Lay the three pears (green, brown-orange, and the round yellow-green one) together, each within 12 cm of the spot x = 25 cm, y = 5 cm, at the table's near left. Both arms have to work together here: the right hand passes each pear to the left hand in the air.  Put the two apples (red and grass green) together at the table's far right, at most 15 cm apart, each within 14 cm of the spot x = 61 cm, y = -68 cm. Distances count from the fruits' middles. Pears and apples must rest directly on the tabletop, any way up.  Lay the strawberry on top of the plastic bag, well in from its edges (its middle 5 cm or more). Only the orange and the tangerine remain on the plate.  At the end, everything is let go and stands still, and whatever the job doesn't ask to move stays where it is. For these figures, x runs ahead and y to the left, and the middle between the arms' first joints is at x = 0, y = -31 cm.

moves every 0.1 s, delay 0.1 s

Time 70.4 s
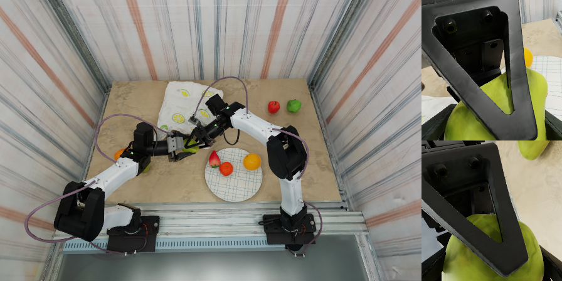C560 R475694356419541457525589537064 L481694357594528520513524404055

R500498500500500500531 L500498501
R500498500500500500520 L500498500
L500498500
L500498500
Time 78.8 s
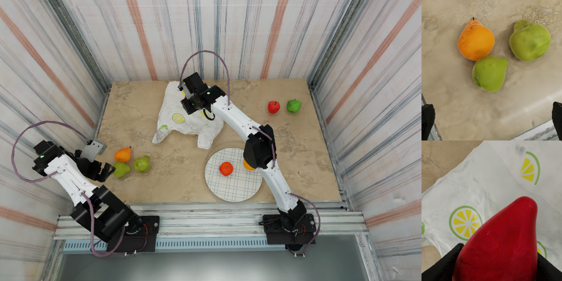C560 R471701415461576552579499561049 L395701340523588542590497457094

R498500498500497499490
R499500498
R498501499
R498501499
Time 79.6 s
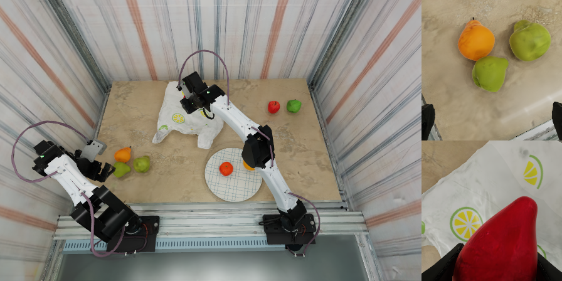C560 R470700415460576551577498563049 L395701340523588542590497457094

hold
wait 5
R498506502
R496514504
R492528509
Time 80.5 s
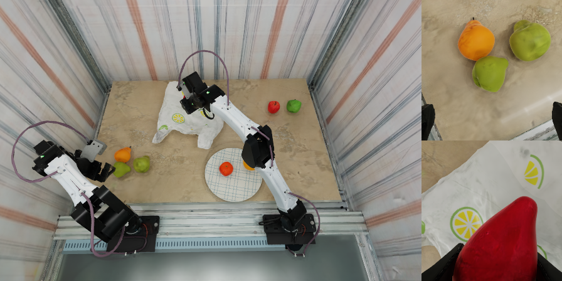C560 R470701415460576551577498564049 L395701340523588542590497457094

R489542513499500500490
R490547512
R492544509
R495531507
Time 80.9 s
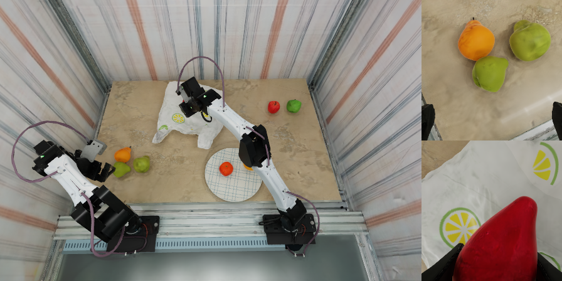C560 R468712418461578549577498564049 L395701340523588542590497457094

R495521506502500503490
R496520505503500503490
R497519504503500502490
R498509504503500502490
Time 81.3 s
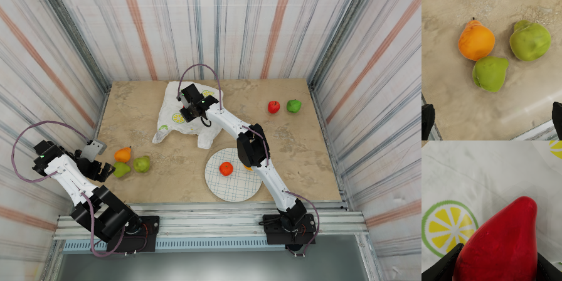C560 R467722418461579548577499564049 L395701340523588542590497457094

R497496505504500503490
R498495504503500503490
R500497502
R500498501
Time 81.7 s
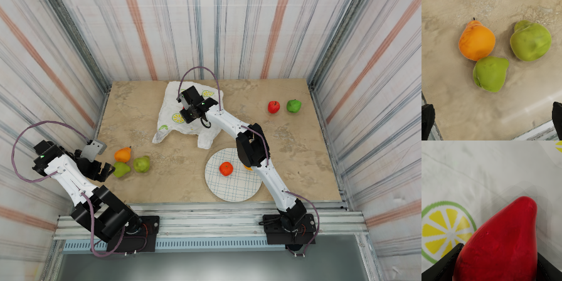C560 R467724419460577549577499564049 L395701340523588542590497457094

R501498501
R501495501501500501528
R501494500501500501528
R502493500501500500518
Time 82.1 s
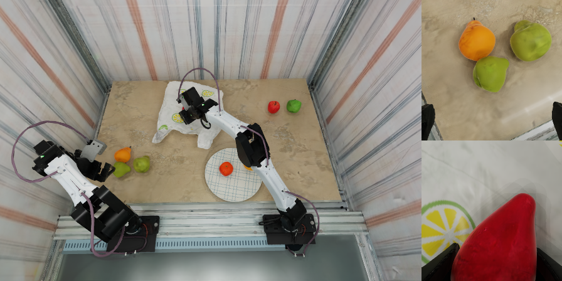C560 R466725419460577550577499564067 L395701340523588542590497457094

R501491501
R500487502
R500487502
R503479498
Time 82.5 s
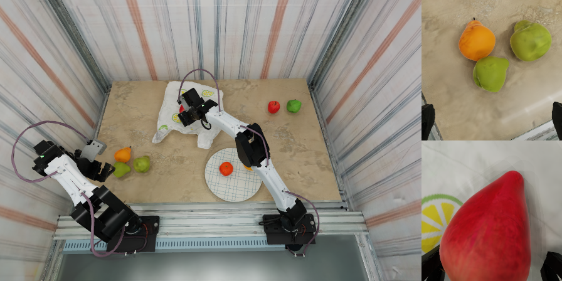C560 R467727419460578549576499564076 L395701340523588542590497457094

R506472494
R514457485
R520448478
R524444473
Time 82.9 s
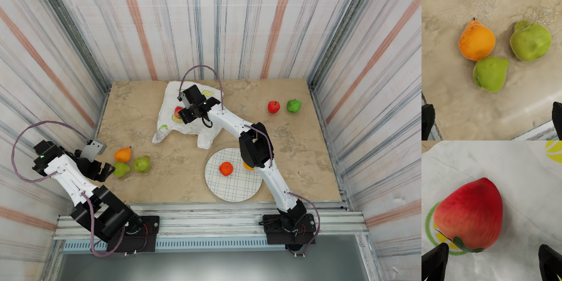C560 R469717417459576551576499564076 L395701340523588542590497457094

R525445470
R522461474496501497500
R519480477495501496500
R513503484493501495500
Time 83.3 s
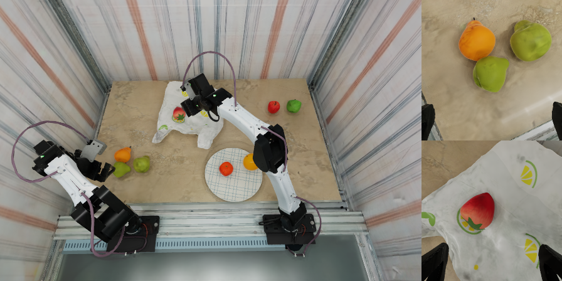C560 R474693410456571555577499564076 L395701340523588542590497457094

R509515490493501494500
R507518492494501495500
R505516494495501496500
R504515495495501496500
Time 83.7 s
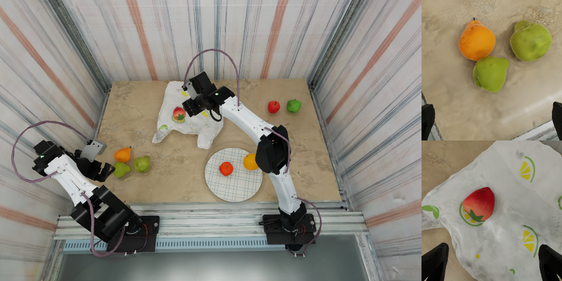C560 R476692408457573553577498564076 L395701340523588542590497457094

R504512496496501497500
R503511497497501497500
R501509499498500498500
R501508499
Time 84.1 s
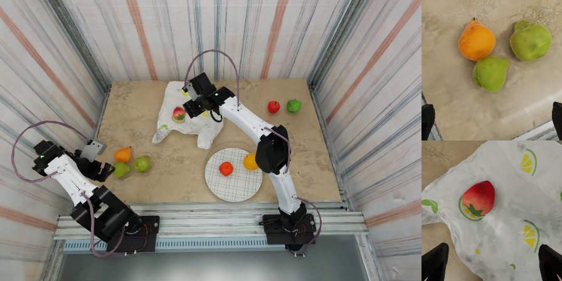C560 R477693407458575551577498564076 L395701340523588542590497457094

R500507500
R500506500
R500506500
R500505500
R499505500
